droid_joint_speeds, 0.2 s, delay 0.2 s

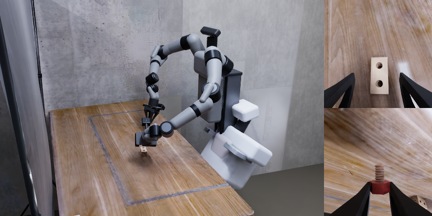R joints -58 48 -78 -117 -84 -42 -41, 358 -41 84, 29 17 -94, -57 82 -3, 24. L joints -39 46 -45 -61 18 -31 -75, 469 219 70, -6 -74 -67, -98 16 -9, 59. Camera 892 1711 831, -31 -89 -34, -94 33 0

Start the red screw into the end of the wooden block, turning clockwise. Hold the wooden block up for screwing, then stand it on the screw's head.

[0.00, 0.00, 0.00, 0.00, 0.00, 0.00, 0.00, 1.00, -0.09, -0.05, -0.04, 0.05, -0.10, 0.16, -0.07, 0.33]
